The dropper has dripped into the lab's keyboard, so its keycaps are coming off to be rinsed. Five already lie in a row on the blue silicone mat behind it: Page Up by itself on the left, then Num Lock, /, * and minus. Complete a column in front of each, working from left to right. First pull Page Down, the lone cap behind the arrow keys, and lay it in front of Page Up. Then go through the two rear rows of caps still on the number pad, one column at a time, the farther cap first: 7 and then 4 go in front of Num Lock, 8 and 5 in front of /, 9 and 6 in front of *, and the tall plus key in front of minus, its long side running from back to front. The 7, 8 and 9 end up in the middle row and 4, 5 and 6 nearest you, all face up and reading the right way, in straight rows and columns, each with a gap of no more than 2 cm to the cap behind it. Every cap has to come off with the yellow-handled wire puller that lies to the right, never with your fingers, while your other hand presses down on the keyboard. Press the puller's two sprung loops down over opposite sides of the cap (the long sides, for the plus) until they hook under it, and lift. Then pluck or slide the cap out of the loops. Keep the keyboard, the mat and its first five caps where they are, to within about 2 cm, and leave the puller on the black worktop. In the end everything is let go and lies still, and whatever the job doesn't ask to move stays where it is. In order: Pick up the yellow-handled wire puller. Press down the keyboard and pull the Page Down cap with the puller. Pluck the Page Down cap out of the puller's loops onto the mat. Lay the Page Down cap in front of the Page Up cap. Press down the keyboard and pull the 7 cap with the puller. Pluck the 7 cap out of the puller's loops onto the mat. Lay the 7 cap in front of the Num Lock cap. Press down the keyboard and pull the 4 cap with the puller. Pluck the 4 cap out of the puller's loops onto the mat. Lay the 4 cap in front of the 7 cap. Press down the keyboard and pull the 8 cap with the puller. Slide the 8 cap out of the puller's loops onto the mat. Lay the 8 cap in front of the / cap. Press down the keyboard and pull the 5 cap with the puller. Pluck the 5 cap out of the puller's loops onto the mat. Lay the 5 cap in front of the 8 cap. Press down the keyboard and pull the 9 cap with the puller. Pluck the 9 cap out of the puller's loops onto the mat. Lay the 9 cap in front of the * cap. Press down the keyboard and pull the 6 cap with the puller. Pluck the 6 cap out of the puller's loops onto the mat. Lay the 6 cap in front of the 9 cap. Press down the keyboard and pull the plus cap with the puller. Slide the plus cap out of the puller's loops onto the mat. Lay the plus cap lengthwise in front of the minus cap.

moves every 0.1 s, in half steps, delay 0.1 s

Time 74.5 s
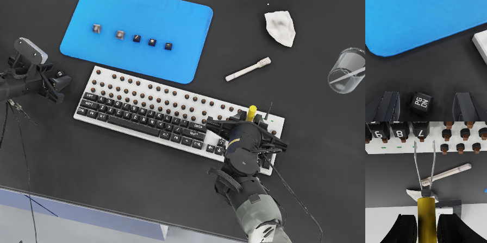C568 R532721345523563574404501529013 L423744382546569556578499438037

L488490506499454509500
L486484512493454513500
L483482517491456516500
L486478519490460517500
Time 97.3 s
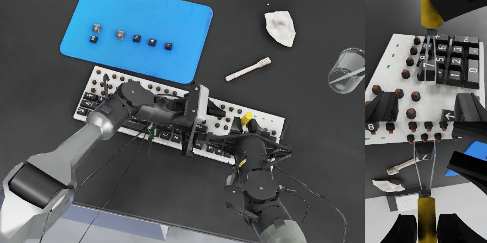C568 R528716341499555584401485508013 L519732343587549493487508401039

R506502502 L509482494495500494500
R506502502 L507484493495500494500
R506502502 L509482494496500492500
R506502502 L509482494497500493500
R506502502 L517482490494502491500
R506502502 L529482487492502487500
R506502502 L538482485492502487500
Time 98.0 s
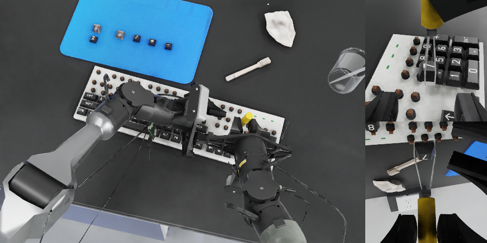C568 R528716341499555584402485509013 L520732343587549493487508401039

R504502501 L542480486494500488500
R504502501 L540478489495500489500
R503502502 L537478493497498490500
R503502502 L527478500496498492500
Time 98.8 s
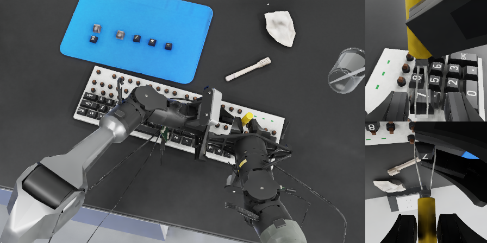C568 R528716341499555584402485509013 L526733341588547491486507401020

L510478497496498492485
L508480496495498494485
L508480496495500494485
R502478497503500500490 L508482496495500494490
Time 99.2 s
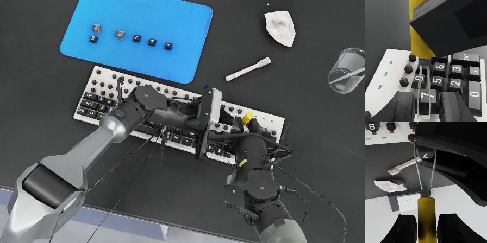C568 R528716341500555584402485510013 L526733342588546492487508401016

R503454492 L508484496496500492490
R503430490507498497490 L506486495497500493490
R504408488511498498490 L507488497497498493490
R503390490514498501490 L502492504
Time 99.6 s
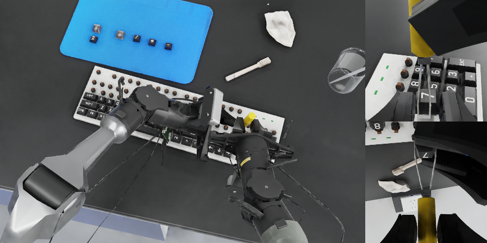C568 R529714340501556583402485512013 L528731340589545490486507401016

R499380492519496501490 L498502506
R492396497519494501490 L472508512494496501490
R487412501519492504490 L447514516495496504490
R484442501513492502490 L424510524494492505490
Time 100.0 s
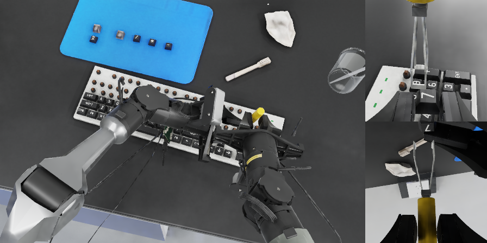C568 R531702339505553585402485514013 L527730340589544490486507401016

R484478501506492502490 L417486526494488501490
R484488501504492501490 L420468526497488498490
R482486502506490502490 L423468528497486498490
R482486502506490502490 L422476530496484499490
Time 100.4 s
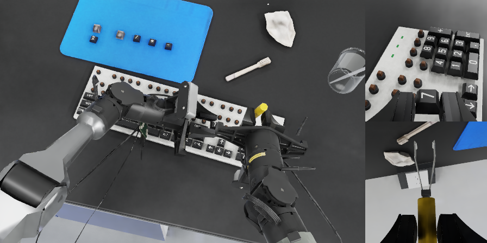C568 R532699339505552585402485515013 L513732345588548496493504400016

R482486502506490502490 L422482530494482501490
R482486502506490502490 L443484521496488499490
R482494502504492498490 L444486523496486499490
R483500503502494497490 L437488529494484501490
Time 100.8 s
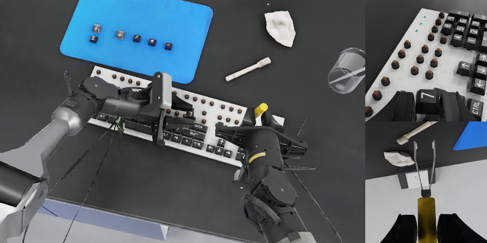C568 R532699339505552585402485515013 L501731350587550502501502400016

R483506503501496496490 L425490532493480503490
R483506503 L441488527494484501490
R486520505496500495490 L440490528494482501490
R488534506493504493490 L433490531494482501490
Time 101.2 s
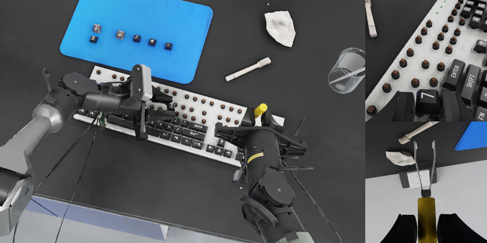C568 R532699339507552585402487516013 L490731355585552509510501400016

R488544506491506491490 L425492532493480503490
R488534506493504493490 L441490527494484501490
R488534506493504493490 L440492528494482501490
R490536507493506490490 L433492531493480503490
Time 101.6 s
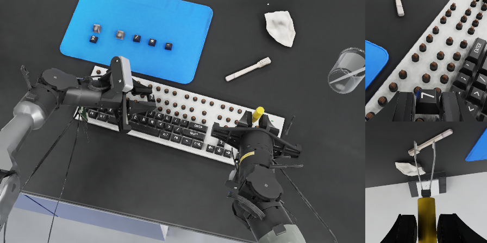C568 R532705339513556582403491522013 L479731360582555516519500402016

R490542507490508490490 L427492533493478503490
R491534506493504490490 L441492527494482501490
R492530504494502491490 L437492529494482501490
R493532503493502493490 L432492532494480501490
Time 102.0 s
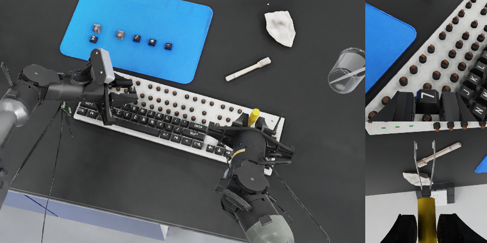C568 R531711340519559578404495527013 L468731365578558522528499404016

R492534504493504493490 L426492538493478503490
R492528504496502492490 L442488532497482500490
R492524501 L438486534499482502490
R494522501 L430488538499480502490
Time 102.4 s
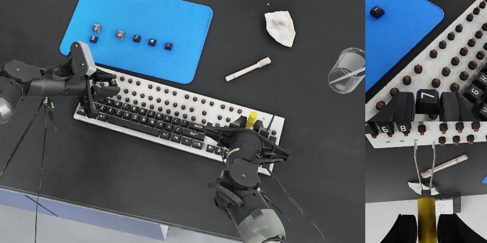C568 R531716340523561575405498530013 L457732369574561528537497407016

R494524501501496496490 L424488544498478503490
R496522499499496494490 L440490535497482500490
R493522500499494494490 L438504534497484500490
R493520500499494494490 L434516534496486499490
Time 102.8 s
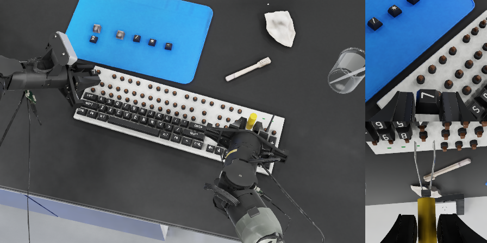C568 R531719341524561575405498532013 L446730375569563534545498411016

R491518499499494494490 L435520532496488499490
R491514499499494494490 L431526531497488498490
R491510499501492496490 L427528533498488499490
R490508497501492496490 L435526532500490497490
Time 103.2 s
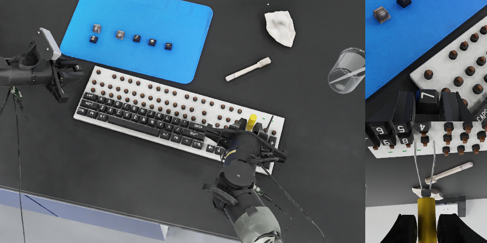C568 R532720341525561575405499533013 L435734380566565537551498414016

R490508497500492497490 L446528527500492497490
R492506497498494496490 L454530523
R492504497499494494490 L475532514
R492504497499494494490 L488532506
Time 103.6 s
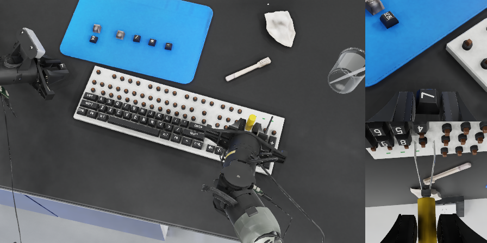C568 R531720341524561575405498532013 L425741383564566539555497416016

R492504497499494494490 L498528503
R494504498499494494490 L502524504
R494504498499494494490 L502522504
R492504497499494494490 L502520504501496496490
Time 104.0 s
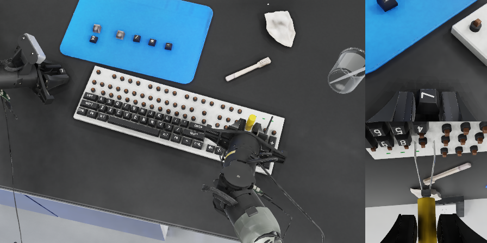C568 R531720341524561575405498532013 L424746383565566538553497415016

R492504497499494494490 L502512504501496496490
R494504498499494494490 L500508503498496496490
R494504498499494494490 L502508501498496496523
R494504498499494494490 L502508501498496496523
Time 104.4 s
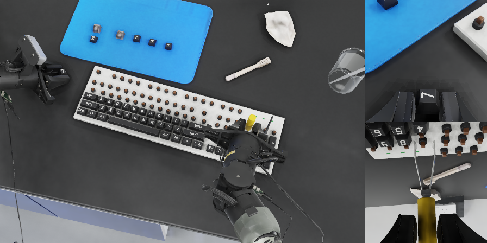C568 R531720341524561575405498532013 L425747384565565539553498415018

R494504498499494494490 L502508501498496496518
R494504498499494494490 L501510498496498495500
R494504498500494497490 L501510498
R494504498 L503508500
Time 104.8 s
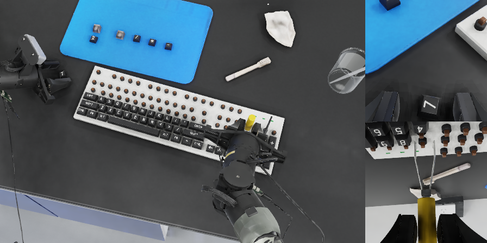C568 R531721341524561575405499531013 L424747384565565540553499416038

R496504499 L501508498
L501492498
L503472500498496496500
L500460500498490496500
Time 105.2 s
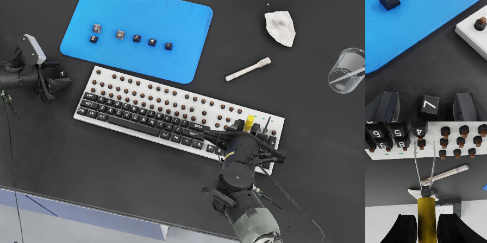C568 R531721341523561576405499530013 L424747384565565540554498416038

L500450500500484497500
L500456500500472497500
L497470500500460500500
L499484502498454499500
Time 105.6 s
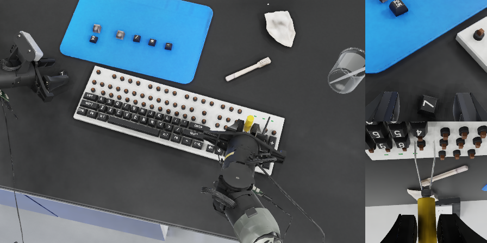C568 R530721340523561576404500529013 L423742383560566544561498421038

L498488503501450498500
L496488505501450498500
L496490505501450498500
L493490507499450502500
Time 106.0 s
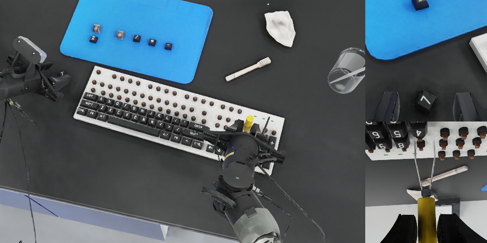C568 R530721340523561576404500529013 L423742382547568557578498438038

L490492507496452505500
L486486512493452507500
L485484514489454512500
L488480516488458513500
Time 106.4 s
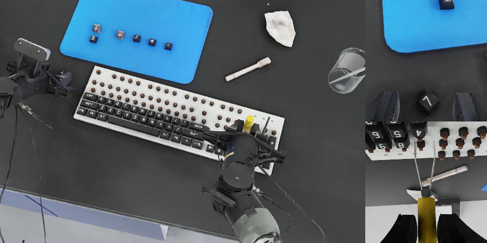C568 R530721340523561576404500529013 L423742382531572562591497459038

L491470523491460513500
L492466524497458510500
L495470521503458507500
L499474519509458504500
